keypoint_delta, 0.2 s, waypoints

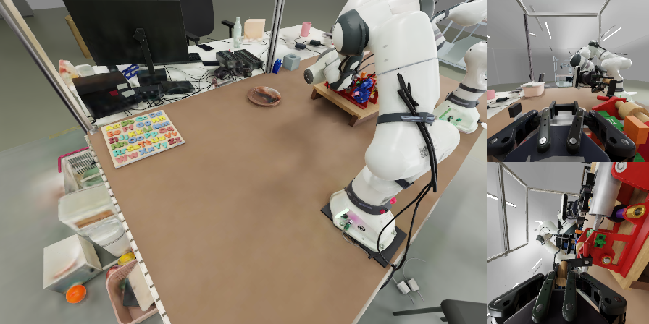R 811 407 1033, -72 -2 -69, -14 98 11, 20. L 634 440 1106, 85 0 52, 52 3 -85, 45. Camera 669, 5 76 65, 100 -7 0

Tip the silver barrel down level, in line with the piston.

R490498514508536490516496486 L502504498478499538518502469
